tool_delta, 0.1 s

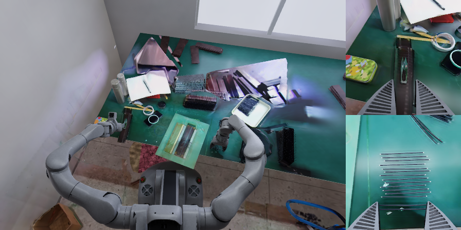R 318 1388 633, 0 100 0, 97 0 -24, 86. L -390 1283 774, 2 82 58, 100 0 -3, 40. Camera 1420, 0 83 56, 100 0 0

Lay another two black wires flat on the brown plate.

R509455493500509503490 L500500500500500500502
